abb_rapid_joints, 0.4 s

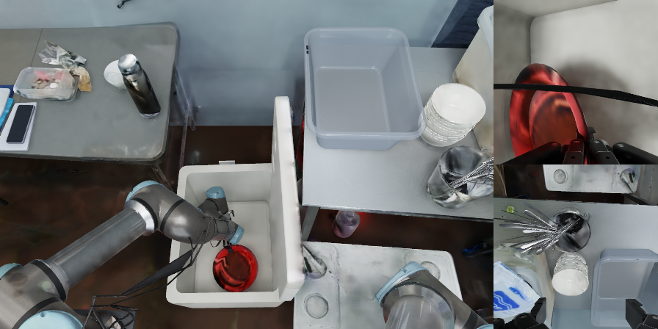R joints 44 -127 111 -95 -71 -41, 371 -463 1218, 48 -2 -87, 2 100 -1, 88. L joints 58 32 39 -134 -117 58, 406 164 114, -58 -17 -80, 80 7 -60, 4. Camera 6 -1 1728, 46 6 -89, 3 -100 -5
T_ROB_R: MoveAbsJ [44.3,-127.3,110.8,-95.3,-70.6,-40.7], vmax, fine, tool0;
T_ROB_R: g_MoveTo 87.6;
T_ROB_L: MoveAbsJ [58.4,31.6,39.2,-133.7,-116.6,58.0], vmax, fine, tool0;
T_ROB_L: g_MoveTo 4.3;

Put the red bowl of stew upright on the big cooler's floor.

T_ROB_L: MoveAbsJ [58.4,32.6,37.6,-133.0,-116.6,58.0], vmax, fine, tool0;
T_ROB_L: g_MoveTo 0.0;
